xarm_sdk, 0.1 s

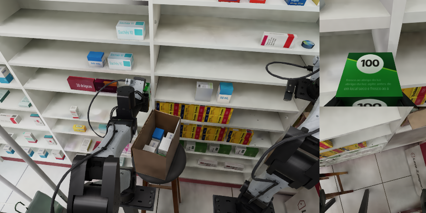R 259 -347 406, 45 -11 -89, -25 -97 -1, 98. L 341 204 304, 96 -9 -26, -10 -100 0, 43. Camera -265 55 886, 68 8 -73, 12 -99 0
right.set_servo_cartesian([259.2, -347.1, 405.9, -179.4, -27.3, -15.0])
right.set_gripper_position(850)
left.set_servo_cartesian([341.2, 204.0, 303.8, -179.3, -75.1, -6.3])
left.set_gripper_position(370)

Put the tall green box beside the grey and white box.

right.set_servo_cartesian([259.3, -347.1, 405.7, -179.4, -27.3, -15.1])
left.set_servo_cartesian([346.1, 187.6, 307.9, -181.2, -73.5, 1.6])
left.set_gripper_position(345)
